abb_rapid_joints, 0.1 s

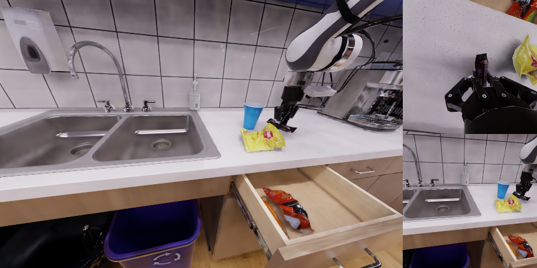R joints -4 35 -2 -97 2 133 -23, 672 -72 233, 0 0 -100, -24 97 0, 33. Camera 250 410 441, 86 -23 -46, -24 -97 5
MoveAbsJ [-4.3,35.3,-2.1,-97.4,1.9,132.9,-22.5], vmax, fine, tool0;
g_MoveTo 32.9;

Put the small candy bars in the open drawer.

MoveAbsJ [-3.9,31.5,-2.5,-99.0,1.4,130.6,-22.1], vmax, fine, tool0;
g_MoveTo 0.0;
